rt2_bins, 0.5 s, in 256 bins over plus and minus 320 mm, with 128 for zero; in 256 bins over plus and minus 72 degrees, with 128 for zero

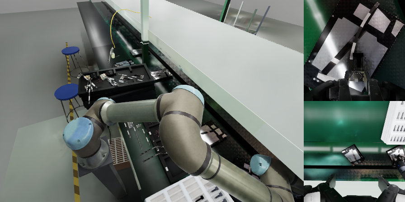R 373 -470 546, 48 -1 -88, 1 100 0, 88. L 681 -74 31, 0 1 -100, 90 -43 0, 33. Camera 148 10 830, 28 64 -72, 91 -41 0

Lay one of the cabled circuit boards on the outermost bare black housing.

0 128 128 128 128 128 128 0 128 128 127 128 128 128 254
